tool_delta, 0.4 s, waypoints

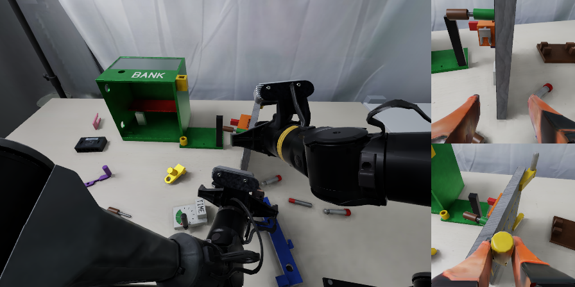R 102 265 309, -9 54 84, 100 2 9, 20. L 63 391 269, 28 35 89, 96 0 -29, 50. Camera 481, 0 70 72, 100 0 0

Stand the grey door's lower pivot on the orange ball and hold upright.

R500500500500500500480 L500496503502501502500
